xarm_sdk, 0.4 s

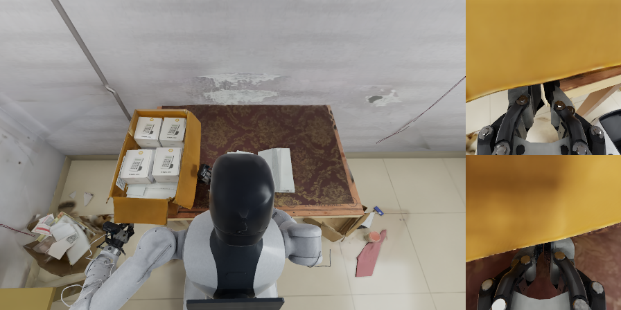R 420 210 64, 34 93 -12, 94 -34 -1, 0. L 169 490 81, 94 -30 -18, -30 -95 0, 0. Camera -110 22 1267, 47 -3 -88, -2 -100 2
right.set_servo_cartesian([420.4, 210.3, 63.8, -177.2, -82.9, 67.2])
right.set_gripper_position(0)
left.set_servo_cartesian([168.8, 490.3, 80.7, 179.8, -79.9, -17.6])
left.set_gripper_position(0)

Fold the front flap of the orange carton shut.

right.set_servo_cartesian([420.2, 211.7, 64.0, -178.1, -82.9, 68.1])
left.set_servo_cartesian([157.0, 491.9, 95.5, 179.9, -79.9, -20.1])
